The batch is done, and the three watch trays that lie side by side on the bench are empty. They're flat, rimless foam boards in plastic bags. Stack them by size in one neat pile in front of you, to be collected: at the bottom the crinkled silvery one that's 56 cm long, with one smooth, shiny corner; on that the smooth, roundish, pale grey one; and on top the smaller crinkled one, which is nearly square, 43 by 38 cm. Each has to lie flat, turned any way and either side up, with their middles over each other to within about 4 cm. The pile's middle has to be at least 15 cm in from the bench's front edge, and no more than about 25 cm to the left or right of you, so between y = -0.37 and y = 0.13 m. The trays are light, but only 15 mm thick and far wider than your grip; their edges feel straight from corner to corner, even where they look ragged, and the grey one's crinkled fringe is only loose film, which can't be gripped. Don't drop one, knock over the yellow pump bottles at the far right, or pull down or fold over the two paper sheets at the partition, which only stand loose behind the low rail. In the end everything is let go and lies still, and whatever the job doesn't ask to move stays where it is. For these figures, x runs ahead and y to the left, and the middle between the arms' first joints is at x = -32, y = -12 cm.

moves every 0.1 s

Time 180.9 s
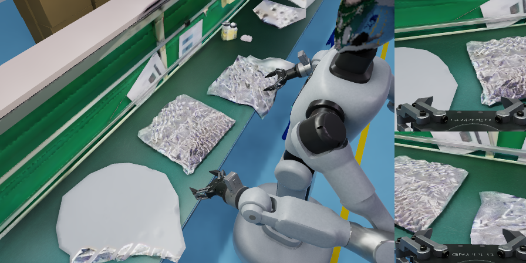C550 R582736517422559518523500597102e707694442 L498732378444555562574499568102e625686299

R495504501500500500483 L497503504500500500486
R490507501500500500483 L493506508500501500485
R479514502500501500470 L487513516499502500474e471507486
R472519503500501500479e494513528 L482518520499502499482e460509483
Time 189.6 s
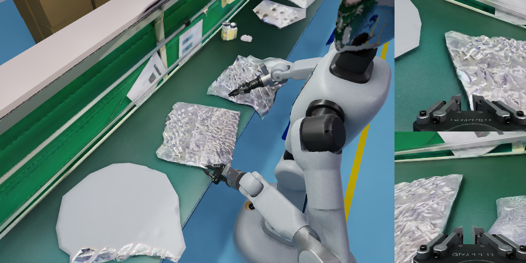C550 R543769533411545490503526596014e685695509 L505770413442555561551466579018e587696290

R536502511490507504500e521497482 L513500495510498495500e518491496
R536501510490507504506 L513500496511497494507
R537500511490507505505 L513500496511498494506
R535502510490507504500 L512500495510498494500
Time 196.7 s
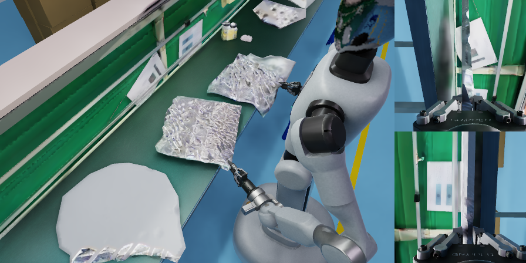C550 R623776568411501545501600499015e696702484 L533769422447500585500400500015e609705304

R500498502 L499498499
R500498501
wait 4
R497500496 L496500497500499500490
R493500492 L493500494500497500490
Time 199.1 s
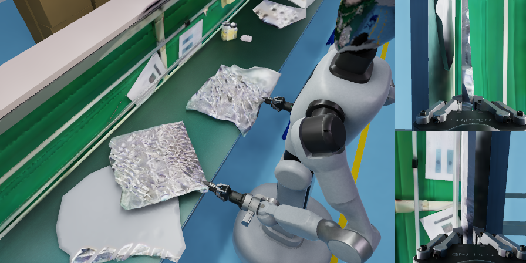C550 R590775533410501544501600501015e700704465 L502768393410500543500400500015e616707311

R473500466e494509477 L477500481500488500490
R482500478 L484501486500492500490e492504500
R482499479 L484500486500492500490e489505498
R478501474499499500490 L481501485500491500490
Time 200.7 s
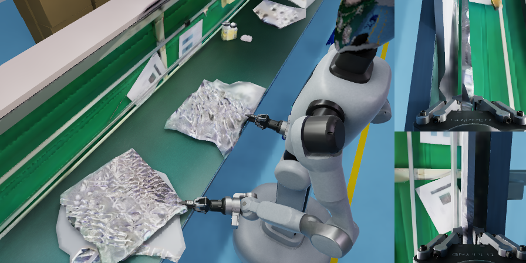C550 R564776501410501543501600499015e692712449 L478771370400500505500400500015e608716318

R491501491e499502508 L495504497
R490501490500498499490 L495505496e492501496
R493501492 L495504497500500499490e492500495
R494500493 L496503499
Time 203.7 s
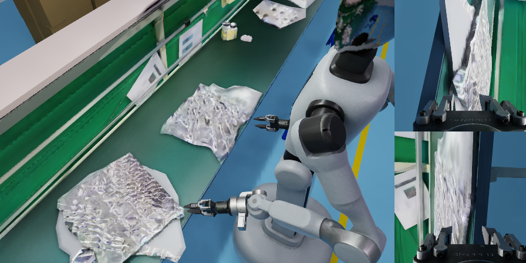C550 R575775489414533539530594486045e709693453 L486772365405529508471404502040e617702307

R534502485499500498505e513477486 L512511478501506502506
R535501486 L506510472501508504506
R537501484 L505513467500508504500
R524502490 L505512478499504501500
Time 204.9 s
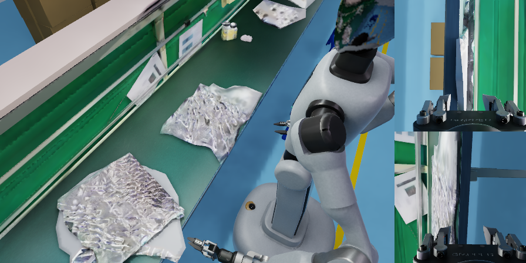C550 R599774478414533539530594486049e717676445 L488778335409505541495400501050e603697295

R504503500 L502508487500504502500
R503503500 L501509484500504501500
R503503500 L502508487500503500500
R502502499 L502508490499503500500
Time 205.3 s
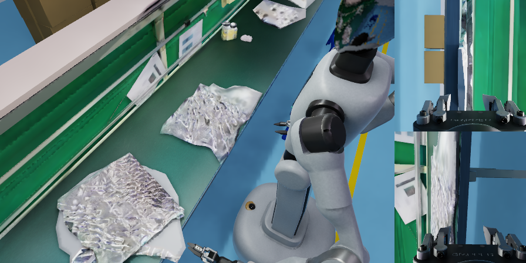C550 R600774478414534539531594486049e717676445 L488779330411501546498400500050e599699295

R501502500 L502507493499502500500
L502506493500502500500e497506504
L502506494500502500500
L500505491500501501500
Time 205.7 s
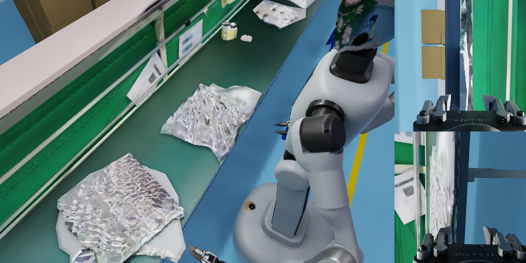C550 R600774478415535539531594486049e717675445 L488779328413499549501400499050e597701296

L501505493
L502506496
L502505499
L502504500
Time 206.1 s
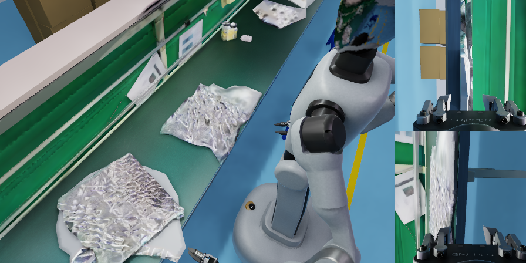C550 R600774478415535539531594486049e717675445 L488780326413498549501400499050e595702296

L502503500
L502504500
L501504501
L501503500
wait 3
L496500502
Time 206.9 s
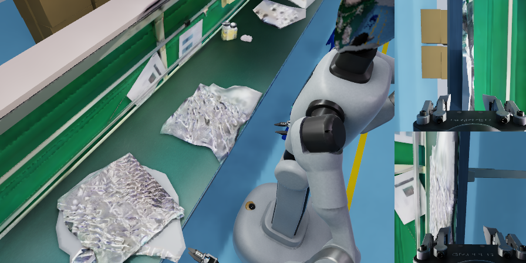C550 R600774478415535539531594486049e717675445 L489781327413500549500400500050e595702296

L493500504
L483499510500500500494
L475498514500500501494
L472496516500500501494
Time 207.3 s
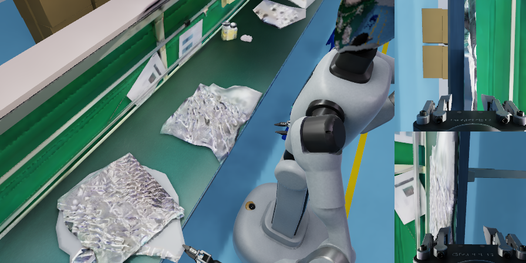C550 R600774478415535539531594486049e717675445 L482781331413500550500400500045e593704297

L473498515
L480498512
L486497508e496508507
L494499503500500501460e500505505
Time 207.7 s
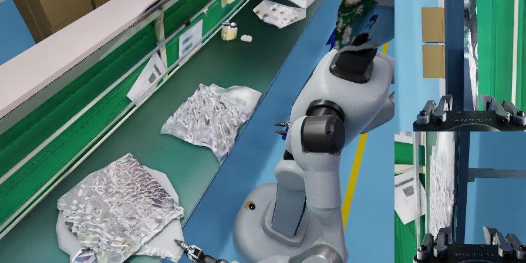C550 R600774478415535539531594486049e717675445 L475781335413500550500400500038e590706299

L498498500501500501460
L499499499500500500469
L499501500500500500486
L500501500500500500486
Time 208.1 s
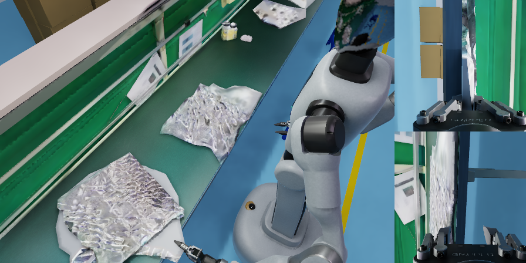C550 R600774478415535539531594486049e717675445 L474781335413499550501400500015e590706299

L500501500500500500486
L500495500
L500490500
L500479500
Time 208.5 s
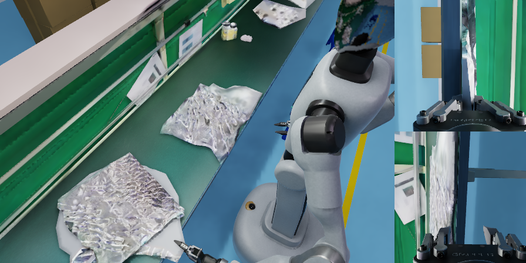C550 R600774478415535539531594486049e717675445 L475779335413501550499400500015e591704298

L499471500
L498471501
L496474503
L497483502
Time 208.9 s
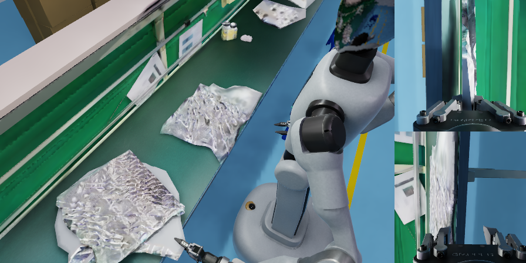C550 R600774478415535539531594486049e717675445 L475772335414502550499400501015e595699294

L497490501
L497493500
L497493500
L497493500
L497493500
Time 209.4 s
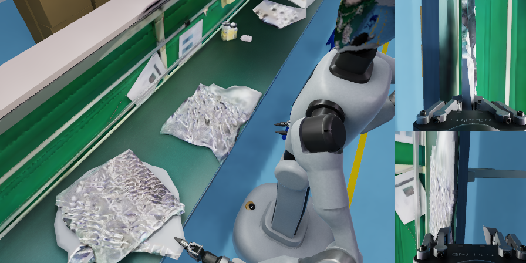C550 R600774478415535539531594486049e717675445 L475771335414501550499400500015e595699294

L498494500
L498496500
L499498500
hold
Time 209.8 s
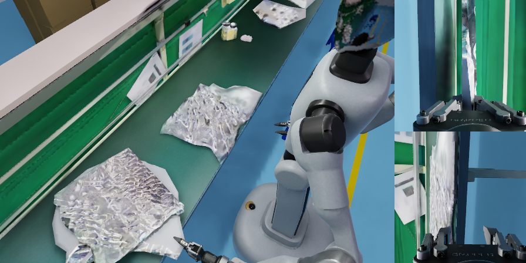C550 R600774478415535539531594486049e717675445 L475770335413500550500400500015e595699293

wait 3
L503500504
L505500509500502500490
L512500520500504500490
L518502529500506499490
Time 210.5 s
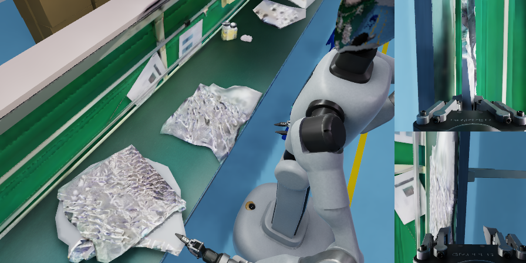C550 R600774478415535539531594486049e717675445 L476770338415500552501400501015e595698293

L521501534501507499490
L521501534500507499490
L521501534500507500490
L513501522500504500490e506503504
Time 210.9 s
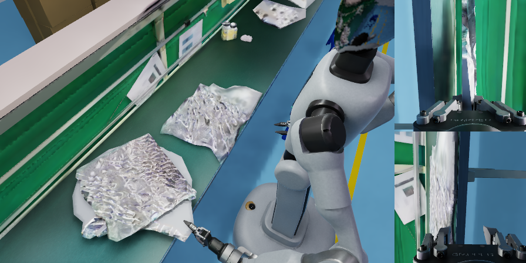C550 R600774478415535539531594486049e717675445 L484770351420500560500400501015e597697293

L513501521501504500490e507503504
L516500527500506500490
L520500535500508500490
L515500525501505499490
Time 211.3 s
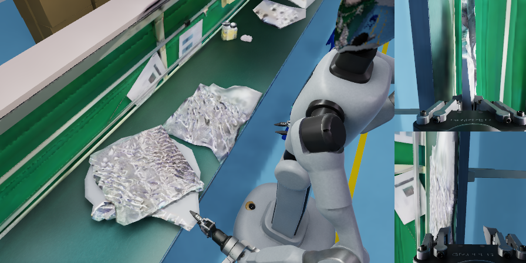C550 R600774478415535539531594486049e717675445 L490770362425499566501400500015e599698294

L515501523500504499490
L518501529500506499490
L523502536500508499490
L516501525501505500490e506505506
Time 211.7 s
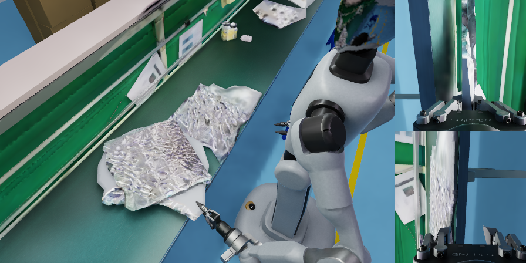C550 R600774478415535539531594486049e717675445 L497770372431500572500400500015e599698294

L514500524501504500490e507506507
L516500528500506500490
L520500535500507500490
L515500525500505500490
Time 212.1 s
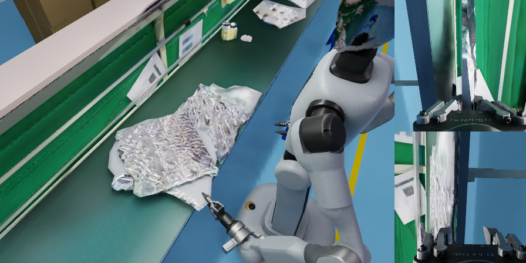C550 R600774478415535539531594486049e717675445 L503770383436500577501400500015e600700296

L514499525501505499490
L517500529500506499490
L522500536500507500490
L515499525500505500490e504506507
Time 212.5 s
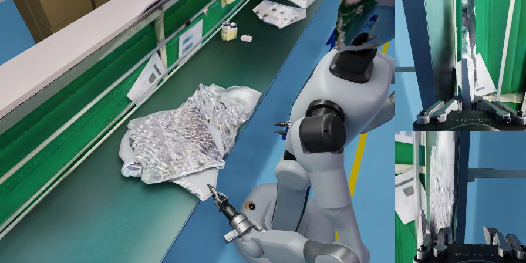C550 R600774478415535539531594486049e717675445 L510770393442500582500400501015e600701297

L514499525501505500490e505507507
L516500529501506500490
L521500535501507499490
L516500525500505499490
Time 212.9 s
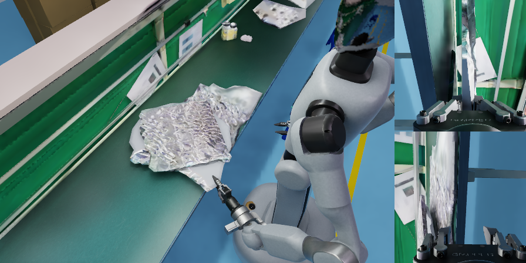C550 R600774478415535539531594486049e717675445 L515770403448500585500400500015e601703299

L516499525500505500490
L518499530500506500490
L522499536501507499490
L515499525501505500490
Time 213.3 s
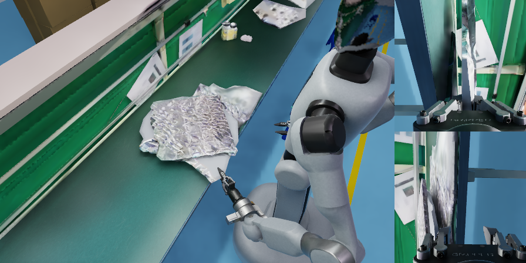C550 R600774478415535539531594486049e717675445 L522770414455500589500400500015e600706301

L515499525501505500490
L518500529500506500490e503509510
L523500535500508499490e504510512
L516498525501505499490
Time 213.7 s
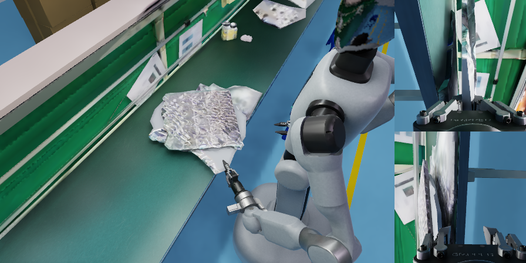C550 R600774478415535539531594486049e717675445 L528770425463500593500400500015e600709305

L514499525501504500490
L518502530500505500490
L521503533500506499490
L519504528500505499490
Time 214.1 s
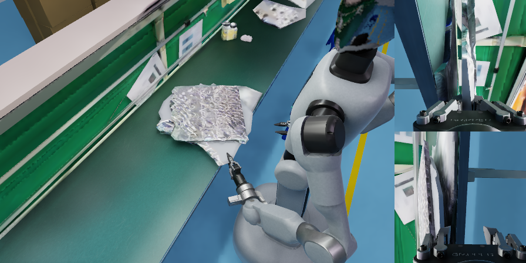C550 R600774478415535539531594486049e717675445 L534771435469500595500400500015e600712308

L515505523500504500490
L513506519500503500490
L511506515
L508504509
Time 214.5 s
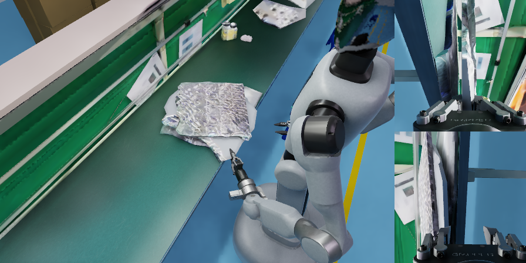C550 R600774478415535539531594486049e717675445 L538772441472500596501400500015e599715311

L507504508500501499490
L506505508
L507505509
L507505508
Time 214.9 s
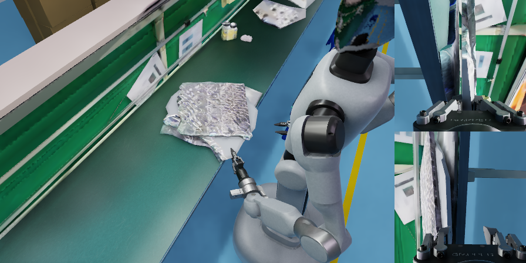C550 R600774478415535539531594486049e717675445 L539774444472500596500400500015e600716313

L506503507
L505502506
L505503506
L505503506
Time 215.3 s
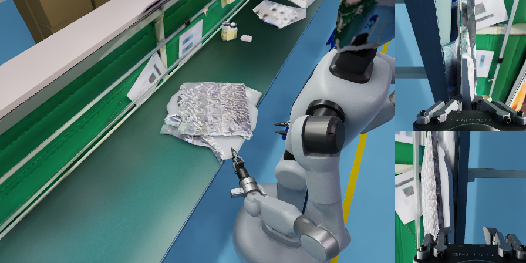C550 R600774478415535539531594486049e717675445 L540775445472500596500400500015e599717314

L505502505e494502500
L504501504e494501499
L503500503
L503500502
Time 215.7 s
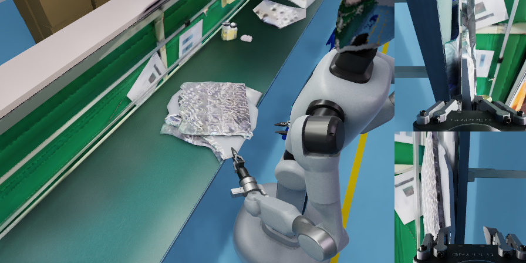C550 R600774478415535539531594486049e717675445 L541776446472500596500400500015e598717314

L503500502
L503500502
L502500501
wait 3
L500500501498501500514
L500499501497501499500
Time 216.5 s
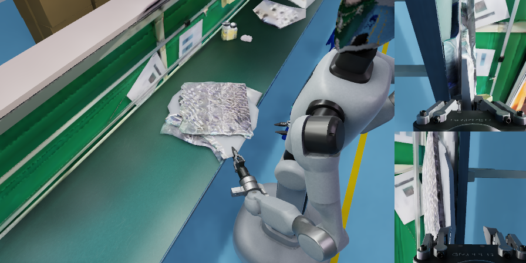C550 R600774478415535539531594486049e717675445 L541775447473501596500400501019e599716314

L500498500493500498514
L501501500489500497506
L501496500486500496512
L500494500484500496511
